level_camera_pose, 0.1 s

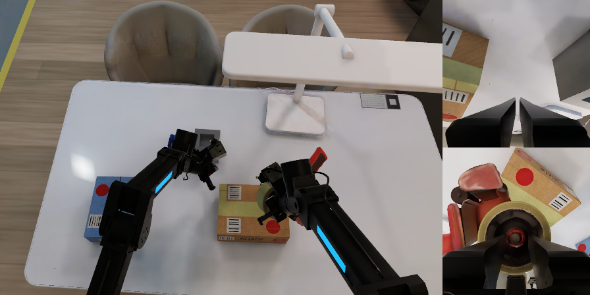R 148 846 311, -11 93 35, -86 8 -50, 24. L -27 1003 482, 56 79 24, -42 2 91, 0. Camera 1104, -1 87 49, 100 1 0
R537712328489593535414508450024 L493751370556579524458502591000

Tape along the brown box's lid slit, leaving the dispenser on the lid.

R533714323505599513433513427000 L493752371555580524458501591000
